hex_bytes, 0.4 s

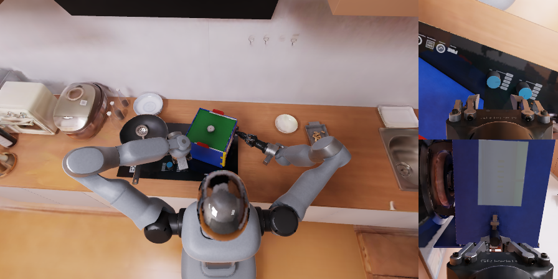R 147 1134 684, -84 -1 55, 1 -100 -1, 17. L -165 1091 486, -6 98 20, -96 0 -27, 53. Camera 1257, -2 87 49, 100 2 0

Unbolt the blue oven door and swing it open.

84B8027ED800800800FFF800800800800800800794
